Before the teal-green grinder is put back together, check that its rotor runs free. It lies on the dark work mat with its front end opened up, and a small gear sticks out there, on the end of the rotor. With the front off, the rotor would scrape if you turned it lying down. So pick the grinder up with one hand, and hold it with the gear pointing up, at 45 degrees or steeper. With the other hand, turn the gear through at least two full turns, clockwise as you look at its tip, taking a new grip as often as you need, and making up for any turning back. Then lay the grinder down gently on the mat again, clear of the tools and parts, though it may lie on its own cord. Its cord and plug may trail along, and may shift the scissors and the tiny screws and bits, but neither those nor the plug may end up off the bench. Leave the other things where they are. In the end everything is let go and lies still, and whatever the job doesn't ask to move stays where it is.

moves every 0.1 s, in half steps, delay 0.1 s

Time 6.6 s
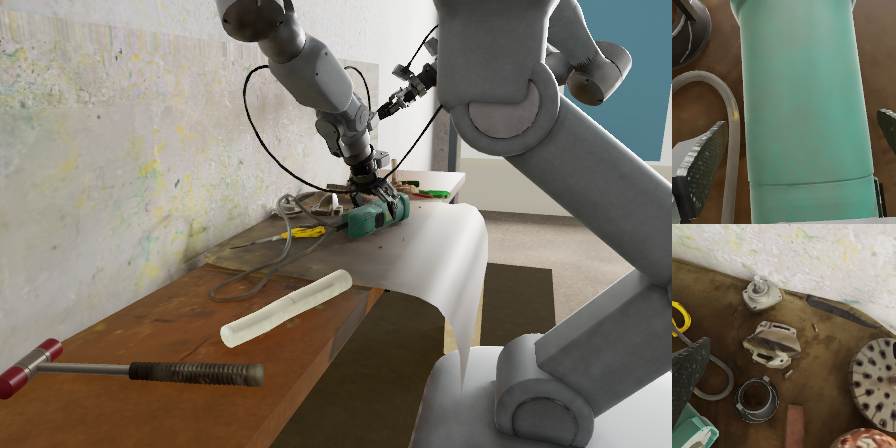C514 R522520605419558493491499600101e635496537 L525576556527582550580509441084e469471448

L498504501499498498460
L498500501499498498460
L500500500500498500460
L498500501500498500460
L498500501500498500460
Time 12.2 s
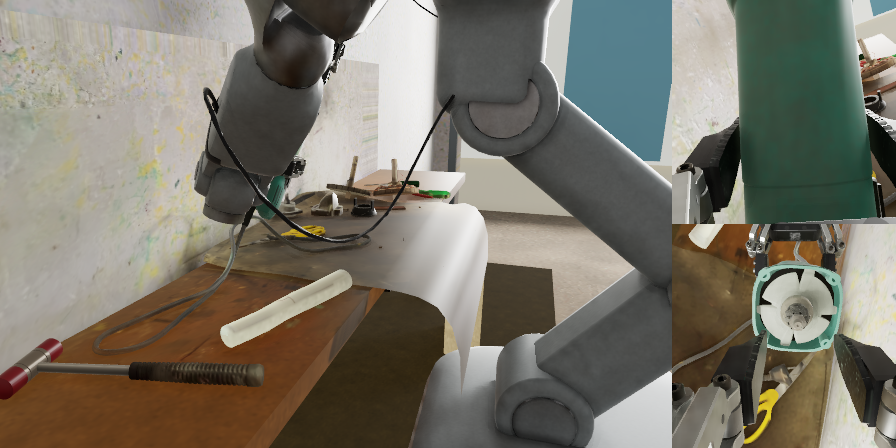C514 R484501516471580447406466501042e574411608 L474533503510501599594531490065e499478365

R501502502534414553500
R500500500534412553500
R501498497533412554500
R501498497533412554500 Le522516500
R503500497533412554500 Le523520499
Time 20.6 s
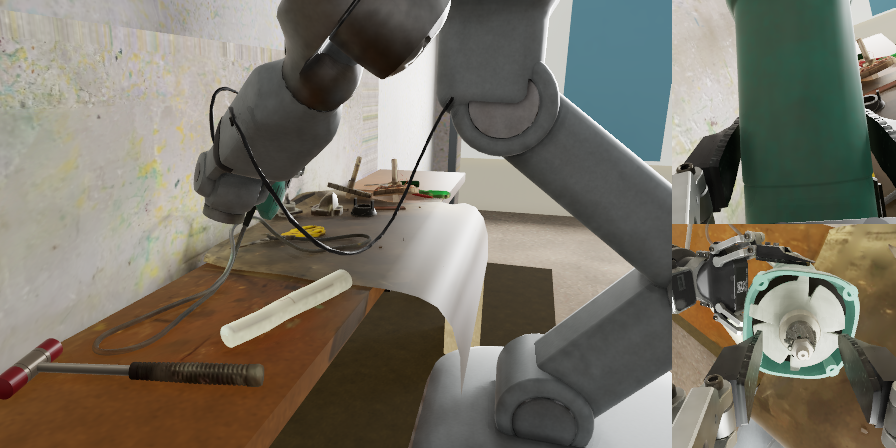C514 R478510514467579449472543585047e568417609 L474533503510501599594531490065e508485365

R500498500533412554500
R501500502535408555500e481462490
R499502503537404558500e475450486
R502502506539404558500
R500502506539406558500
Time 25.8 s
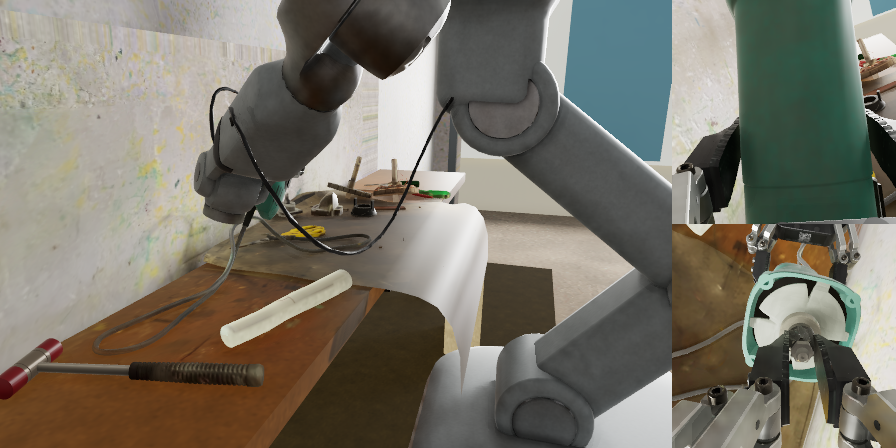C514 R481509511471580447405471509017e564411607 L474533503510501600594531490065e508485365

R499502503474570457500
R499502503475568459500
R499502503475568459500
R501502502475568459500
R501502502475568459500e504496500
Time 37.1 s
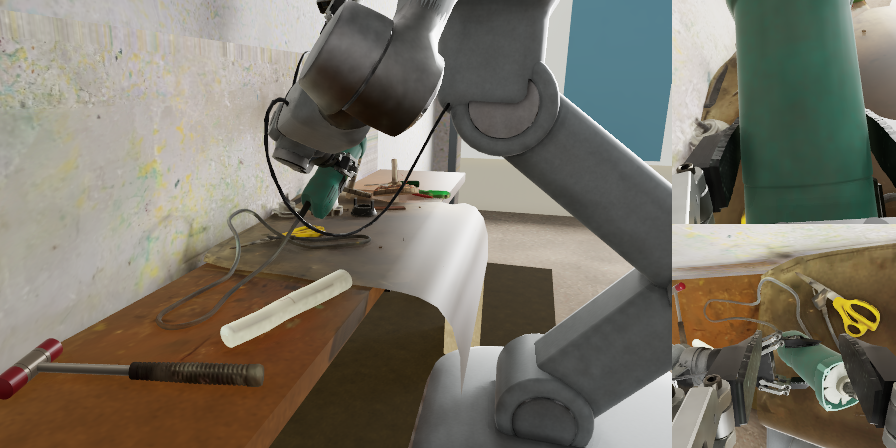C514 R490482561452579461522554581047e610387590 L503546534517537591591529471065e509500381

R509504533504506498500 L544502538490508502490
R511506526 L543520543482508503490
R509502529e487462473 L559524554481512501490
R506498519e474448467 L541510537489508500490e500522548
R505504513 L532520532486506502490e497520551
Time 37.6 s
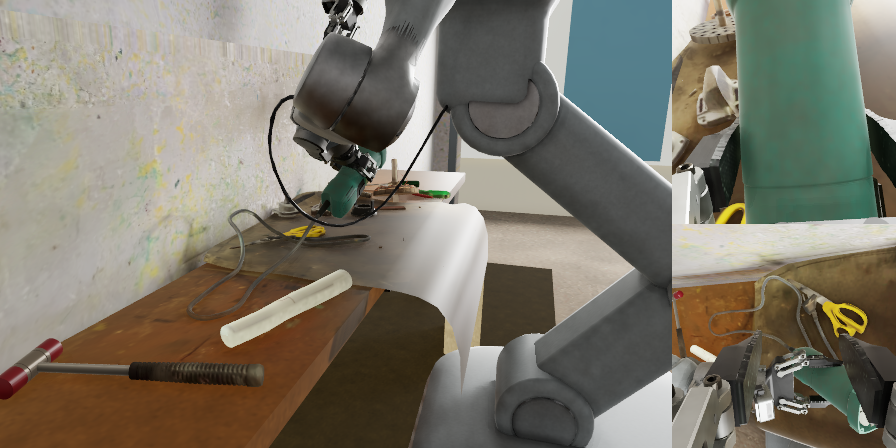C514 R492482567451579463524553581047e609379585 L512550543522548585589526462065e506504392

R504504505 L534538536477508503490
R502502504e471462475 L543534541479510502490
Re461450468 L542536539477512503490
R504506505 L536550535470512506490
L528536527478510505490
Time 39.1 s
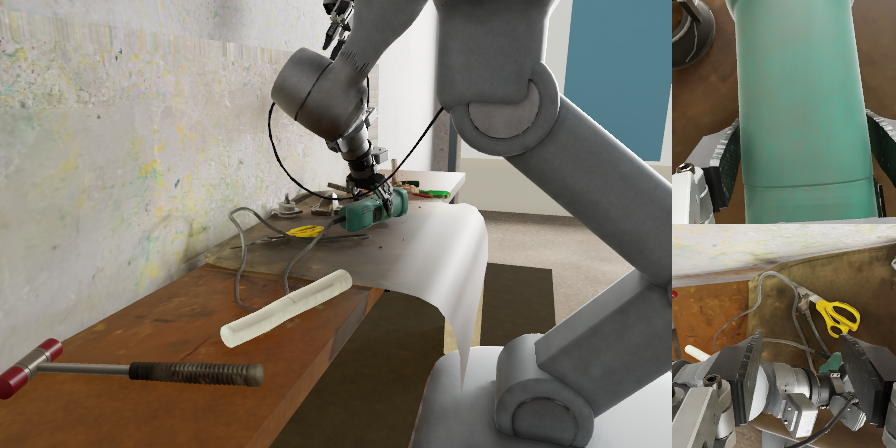C514 R492483568452580463525553581047e594362573 L524574555528583548580508440065e496505431

L508508503
L512508502
L512508504
Re469480476 L510506503
Re470482480 L510500503
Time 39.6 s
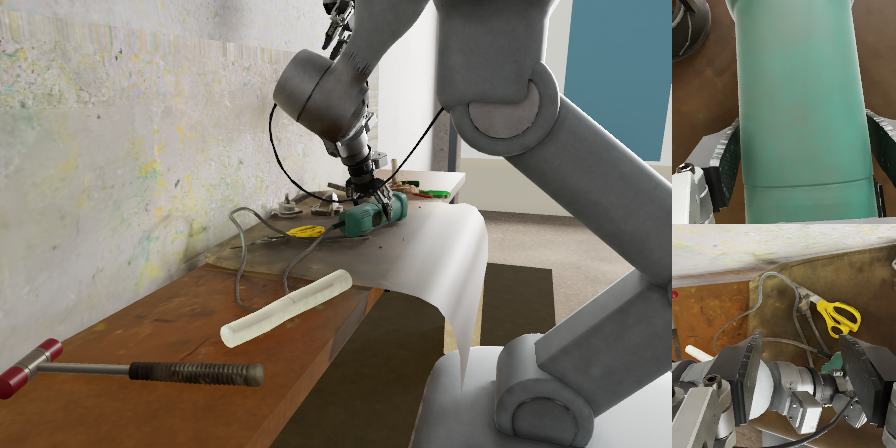C514 R492482568451579463524553581047e590359569 L524577555528583548580508440065e496505432

L509498501
L509500501
L509500501
L509500501
L509498501
L509498501
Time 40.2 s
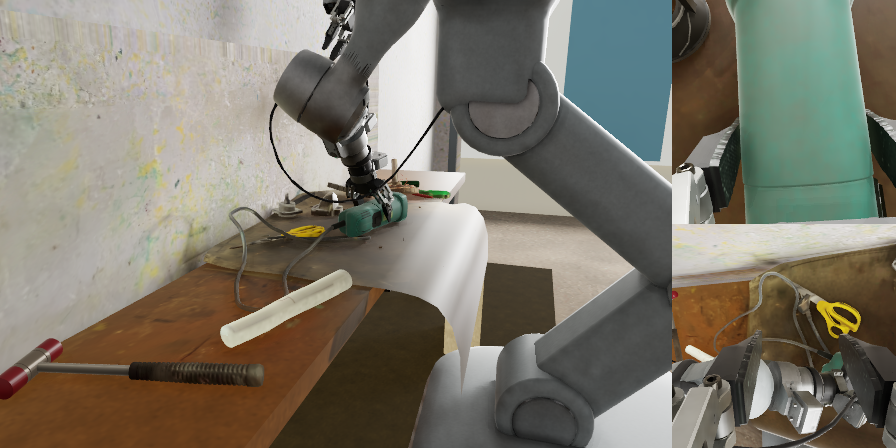C514 R492483568452580463525552581047e587358568 L524577555528583548580508440065e496505432

L509500501
L509500501
L504500500
hold
hold
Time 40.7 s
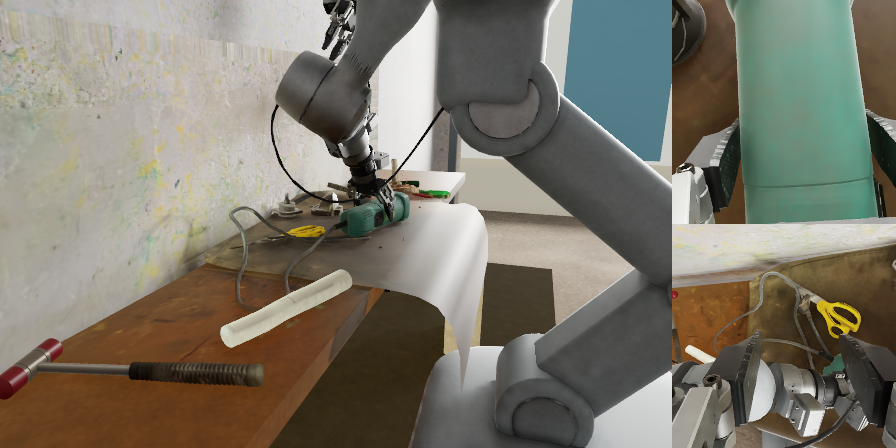C514 R492483568452580463525552581047e587357567 L525576556528583548580508440065e497506432

hold
L497502499
L495506498
L495504498
L495504498
L495504498501500502526
L495504498501500502526
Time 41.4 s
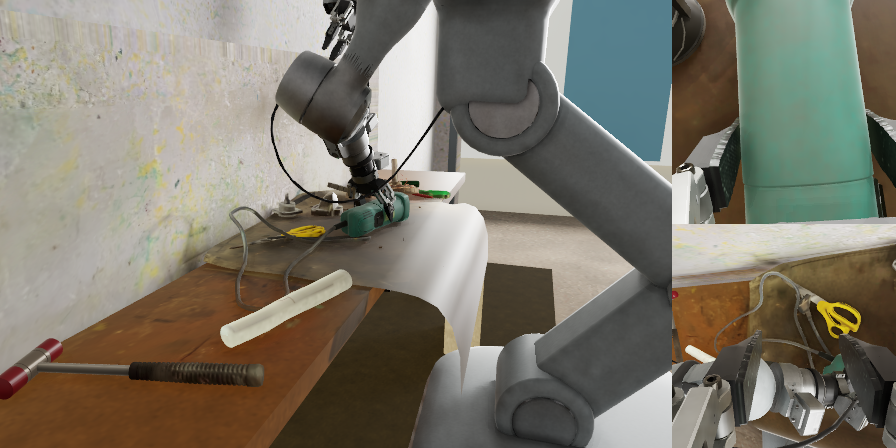C514 R492483568452580463525552581048e587357567 L525576556529583548579507440066e497506432

L495506498498498501523
L494512491496498502507
L497510493
L497510493
L498506496
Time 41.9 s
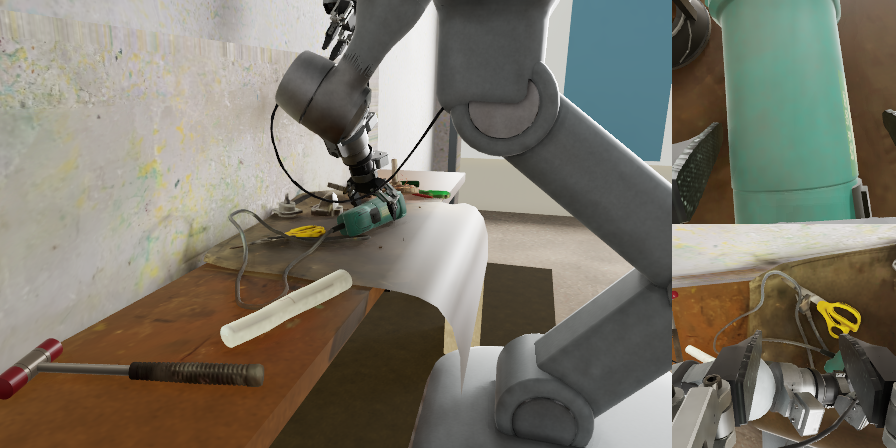C514 R492483568452580463525552581048e587357567 L524576556528583549580508440089e497506432

L500480496
L500452496
L495416489
L488396481
L497394477503496492500e621558496
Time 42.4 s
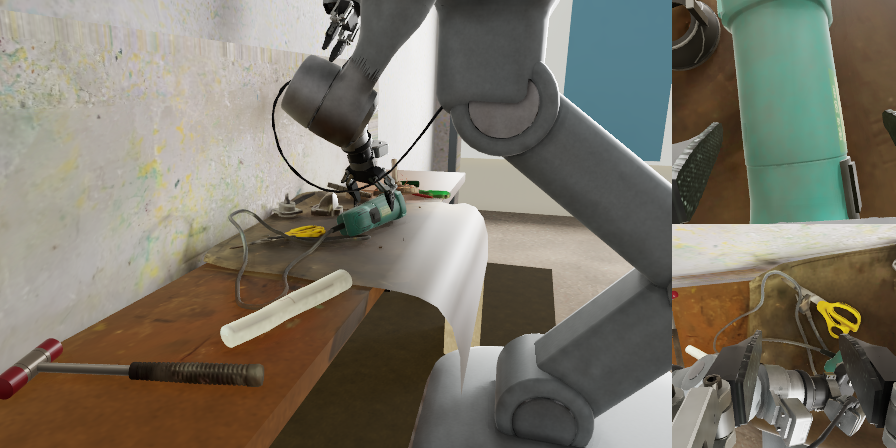C514 R492483568452580463525552581048e587357567 L523568553527585546578509438089e501508431

L493396483506494493500
L493440494503496497500
L502474504
L501496502
hold
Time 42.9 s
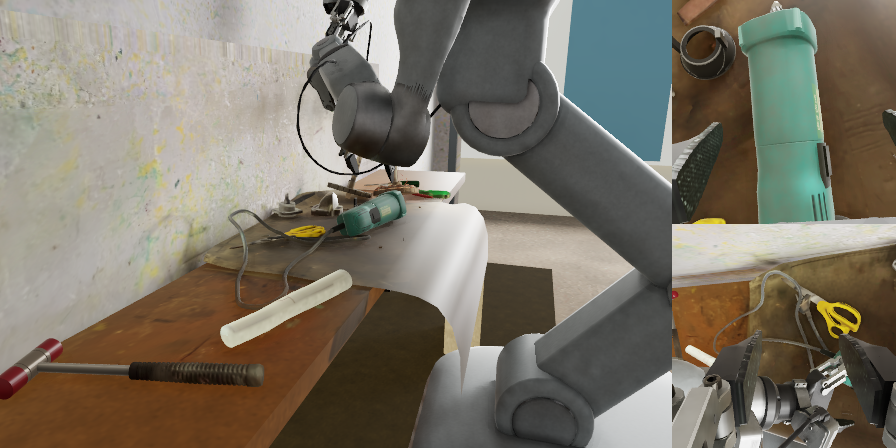C514 R492483568452580463525552581048e587357567 L522553550528583548580508440089e517515432

hold
hold
hold
hold
hold
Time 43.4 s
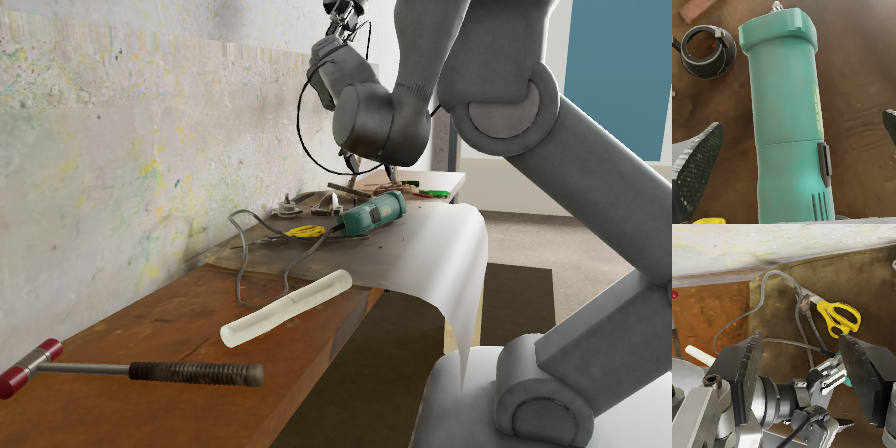C514 R492483568452580463525552581048e587357567 L522553550528583548580507440089e517515432

hold
hold
hold
hold
hold
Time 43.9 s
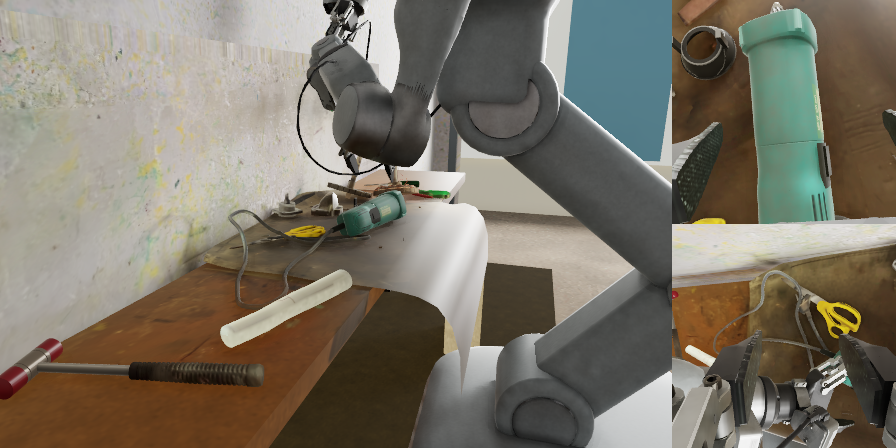C514 R492483568452580463525552581048e587357567 L522553550528583548580507440089e517515432

hold
hold
hold
hold
hold
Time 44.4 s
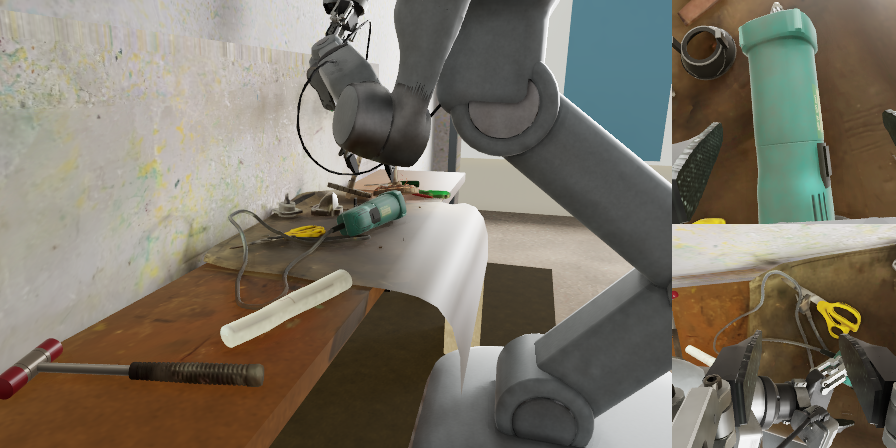C514 R492483568452580463525552581048e587357567 L522553550528583548580507440089e517515432

done
